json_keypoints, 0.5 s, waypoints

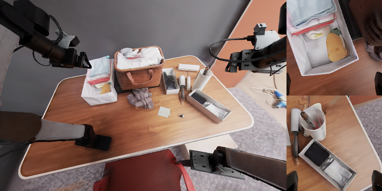R 310 -335 307, 54 -9 -83, -6 -100 7, 85. L 273 356 318, 46 0 -89, 2 -100 0, 98. Camera -47 -29 579, 56 16 -81, 17 -98 -8
{"right": {"points": [244.4, -323.9, 407.3, 312.8, -282.6, 303.6, 306.6, -387.1, 310.9]}, "left": {"points": [217.8, 355.8, 424.9, 274.2, 297.2, 318.7, 272.3, 415.4, 318.2]}}

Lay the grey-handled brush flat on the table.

{"right": {"points": [295.0, -234.0, 352.4, 402.3, -248.3, 285.5, 364.5, -323.6, 294.7]}}
